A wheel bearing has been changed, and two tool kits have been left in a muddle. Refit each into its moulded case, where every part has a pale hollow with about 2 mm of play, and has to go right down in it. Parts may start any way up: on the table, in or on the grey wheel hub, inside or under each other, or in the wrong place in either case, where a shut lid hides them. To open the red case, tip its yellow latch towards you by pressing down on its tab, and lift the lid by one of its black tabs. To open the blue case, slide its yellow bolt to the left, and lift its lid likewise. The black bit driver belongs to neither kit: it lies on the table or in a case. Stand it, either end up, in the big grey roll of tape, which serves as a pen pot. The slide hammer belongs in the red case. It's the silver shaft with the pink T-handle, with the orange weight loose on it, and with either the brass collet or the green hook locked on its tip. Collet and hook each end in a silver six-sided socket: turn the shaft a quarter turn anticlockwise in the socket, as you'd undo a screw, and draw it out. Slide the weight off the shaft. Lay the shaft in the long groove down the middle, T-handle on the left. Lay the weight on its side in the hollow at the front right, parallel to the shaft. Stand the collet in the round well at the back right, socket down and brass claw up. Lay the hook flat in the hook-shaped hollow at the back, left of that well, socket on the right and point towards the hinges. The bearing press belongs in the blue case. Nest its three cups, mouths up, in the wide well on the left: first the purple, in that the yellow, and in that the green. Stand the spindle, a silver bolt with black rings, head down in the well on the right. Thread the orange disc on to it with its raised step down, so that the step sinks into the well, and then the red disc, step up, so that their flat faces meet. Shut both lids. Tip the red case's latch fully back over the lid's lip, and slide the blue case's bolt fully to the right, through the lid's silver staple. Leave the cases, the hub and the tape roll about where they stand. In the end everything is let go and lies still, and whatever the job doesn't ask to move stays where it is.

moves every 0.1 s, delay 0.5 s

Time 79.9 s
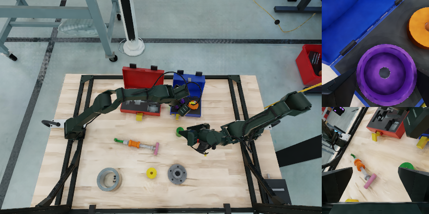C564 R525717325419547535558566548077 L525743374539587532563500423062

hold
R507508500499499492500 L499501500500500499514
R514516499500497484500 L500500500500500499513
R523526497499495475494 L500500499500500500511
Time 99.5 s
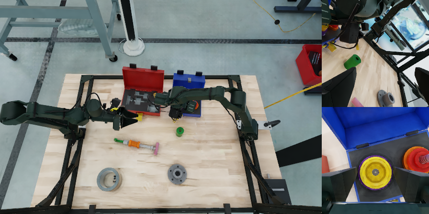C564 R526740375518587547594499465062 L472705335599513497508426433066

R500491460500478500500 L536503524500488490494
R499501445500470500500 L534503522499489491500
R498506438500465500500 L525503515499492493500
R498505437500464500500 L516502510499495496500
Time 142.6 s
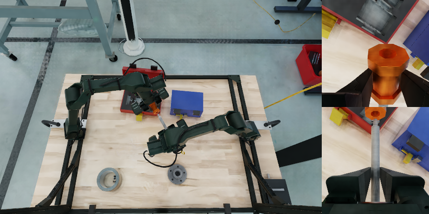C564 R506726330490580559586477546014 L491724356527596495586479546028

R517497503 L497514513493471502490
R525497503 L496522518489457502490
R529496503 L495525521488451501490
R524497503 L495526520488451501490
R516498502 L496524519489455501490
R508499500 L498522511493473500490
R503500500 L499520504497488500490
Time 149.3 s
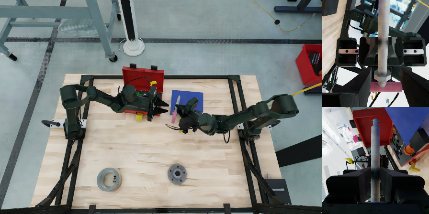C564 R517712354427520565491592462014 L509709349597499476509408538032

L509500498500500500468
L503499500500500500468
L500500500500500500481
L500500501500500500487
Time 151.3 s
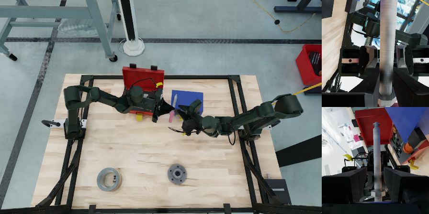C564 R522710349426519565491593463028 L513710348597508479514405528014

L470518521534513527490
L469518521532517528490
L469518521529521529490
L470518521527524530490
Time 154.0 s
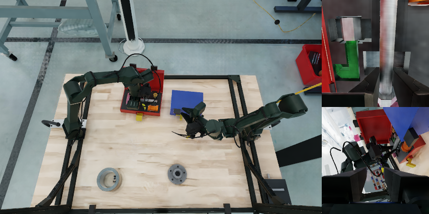C564 R524710348427519565491593463028 L464743379500600503489503401014

L500504500
hold
hold
L500499500500500500514
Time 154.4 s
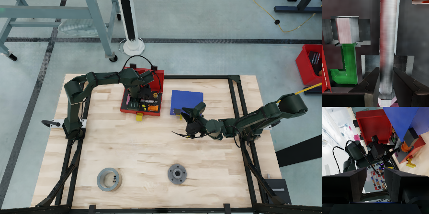C564 R524710348427519565491593463028 L464748379500600503489503401014

L500499500500501500512
L500499500500500500510
hold
L500487499
L500475500
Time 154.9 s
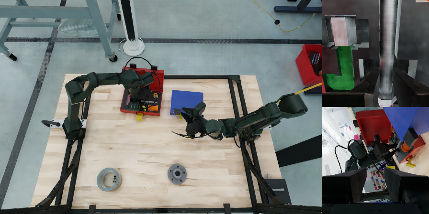C564 R524710348427519565491593463028 L464749379500600503489503401014

L500465501502496500507
L500461502505493499507
L500452507512480496524
L499445512518468494521
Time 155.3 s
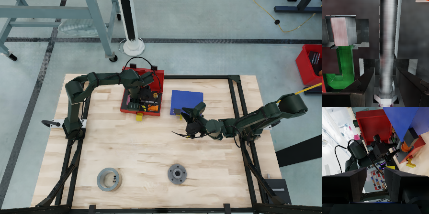C564 R524710348427519565491593463028 L464746379500600503489503401024

L498449524516457489518
L496458532511453485508
L494467540507451482505
L493470541506451482500
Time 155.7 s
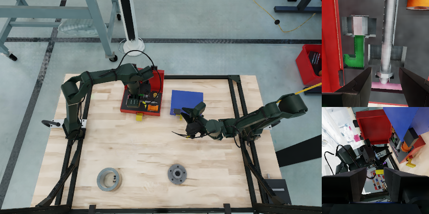C564 R524710348427519565491593463028 L464729381501599514508514401044

L493474542505452480500
L493475542505453479500
L495481533503463484500
L497486524502473488500
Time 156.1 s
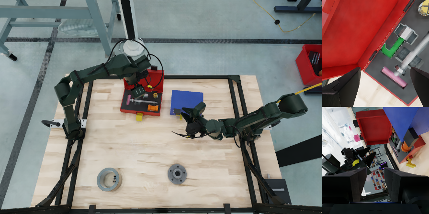C564 R524710348427519565491593463028 L463712394504595532569521430057

L498494511501488494500
L499498504501496498500
hold
hold
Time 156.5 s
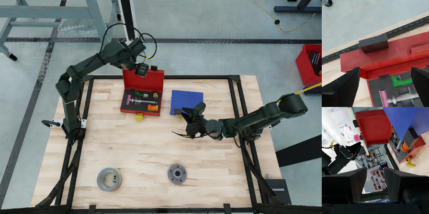C564 R524710348427519565491593463028 L460704409505591541598503482057

hold
hold
L501509504
L502518508
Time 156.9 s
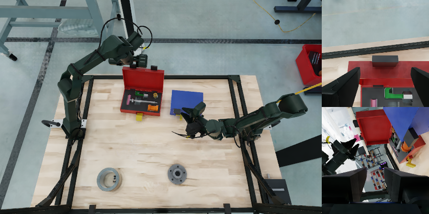C564 R524710348427519565491593463028 L460703411505591542599500489057

L501522509
L501519508
L501510505499500500494
L500504501499500500494
L500500500500500500488
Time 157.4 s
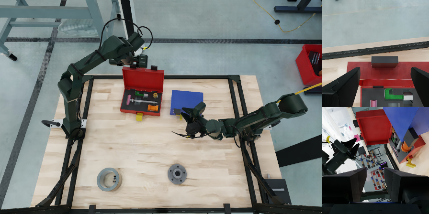C564 R524710348427519565491593463028 L460706413504590542599500489057

L500501500500500500488
L500500500500500500488
L500500499500500500488
L500500499500500500488
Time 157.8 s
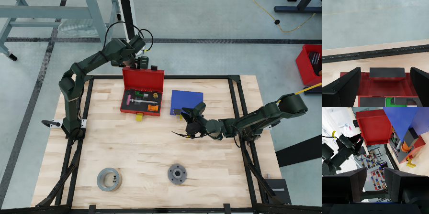C564 R524710348427519565491593463028 L461711415504591542599500490052

L500501500500500500488
L500500500500500500494
L498496489501500500494
L497491479502500500494
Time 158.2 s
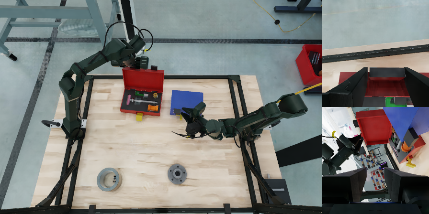C564 R524710348427519565491593463028 L461711415504591542599500489036

L496490472503500500504
L497491469503500499500
L496494468503500499500
L496497467503500499500
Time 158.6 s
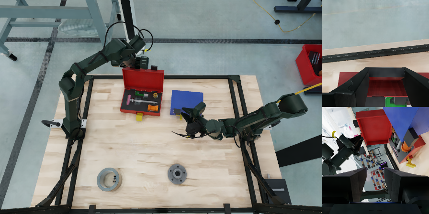C564 R524710348427519565491593463028 L460710413504590543599500489036

L496500468503500500500
L496503467503500500500
L496506468503500500500
L496508468503500499500
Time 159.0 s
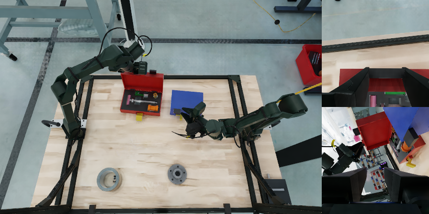C564 R524710348427519565491593463028 L459707401505588547599500490036

L496512469503500499500
L496514470
L496516471503500500500
L497518472
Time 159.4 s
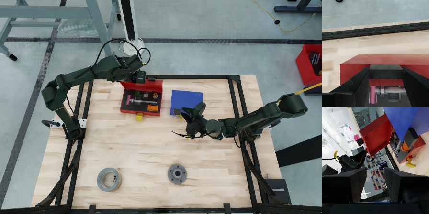C564 R524710348427519565491593463028 L458707389505586551600500490036

L497521474503500500500
L497522476503500499500
L497526478503500500500
L498527480503500500500
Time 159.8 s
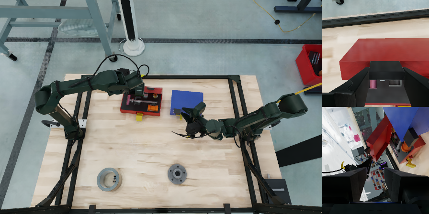C564 R524710348427519565491593463028 L457712377505584554599500490036

L498528482503500499500
L498530484503500499500
L499526489
L499522493502500500500
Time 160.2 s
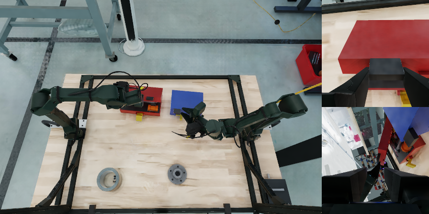C564 R524710348427519565491593463028 L455722366506581559599501489036

L499517496
L499516497502500500500
L500514497
L500514498502500500500
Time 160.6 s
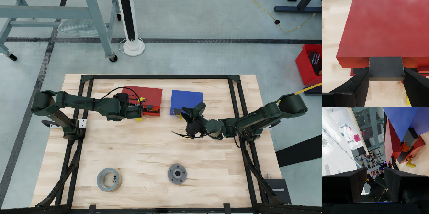C564 R524710348427519565491593463028 L455732361506579561599500489036

L500508499
L499503500
L499500500500500500517
L500500500500500500517
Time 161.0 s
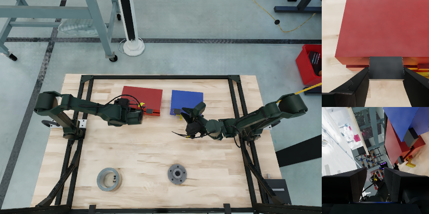C564 R524710348427519565491593463028 L455739359507577563599500489036

L500500500500500500512
hold
hold
hold
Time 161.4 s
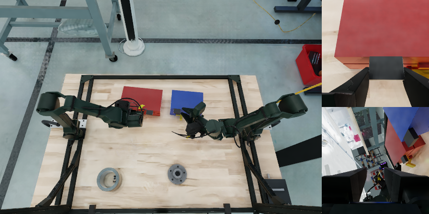C564 R524710348427519565491593463028 L455740359507577564599500489039

hold
L499493494
L498486488
L509490479501499499500
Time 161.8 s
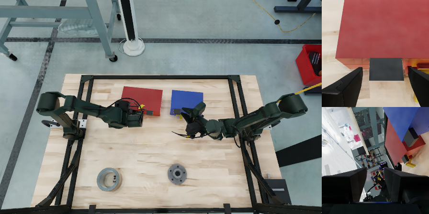C564 R524710348427519565491593463028 L455740359507577564599500489051

L521499473503499499500
L528510475505500499495
L529517480505501499495
L522515487504500499500
L515509491
L506503496
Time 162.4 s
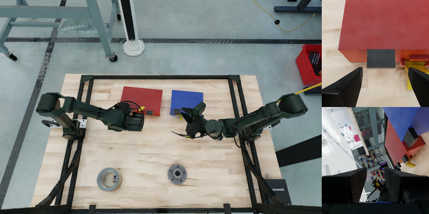C564 R524710348427519565491593463028 L458737352507575566599500490051

L502501499
hold
hold
hold
